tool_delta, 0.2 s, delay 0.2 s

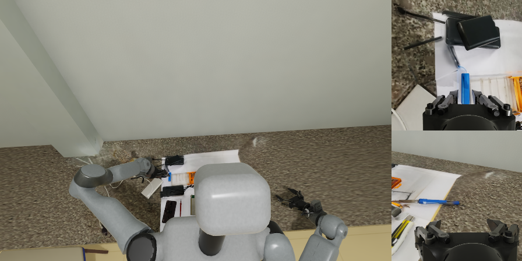R 469 1086 456, -32 58 75, 91 -3 41, 89. L -225 1211 630, 36 89 27, 92 -38 2, 28. Camera 1248, -2 76 65, 100 3 0

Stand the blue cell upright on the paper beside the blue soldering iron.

L500498523500500500495
